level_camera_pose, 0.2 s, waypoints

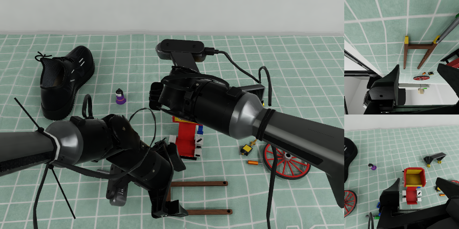R 39 434 395, 10 77 63, 99 0 -14, 100. L 18 524 231, 54 84 -1, -2 2 100, 91. Camera 577, 0 77 63, 100 -1 0
R510609349510577563599500486100 L505631308554584499498502600091

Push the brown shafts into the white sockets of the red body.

R511612352509576564599500485100 L507635308553585501499500600090
